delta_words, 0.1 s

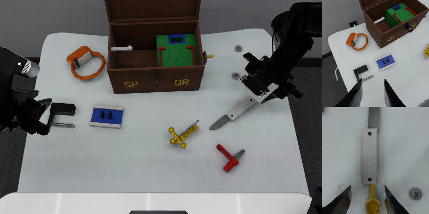R 259 656 347, -24 94 -24, -65 3 76, 47. L -231 469 238, 34 71 62, 88 0 -48, 31. Camera 691, 0 90 43, 100 0 0

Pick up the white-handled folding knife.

R left 2 down 14 near 3 tipnear 1 open 1 L right 0 tipaway 0 open 1
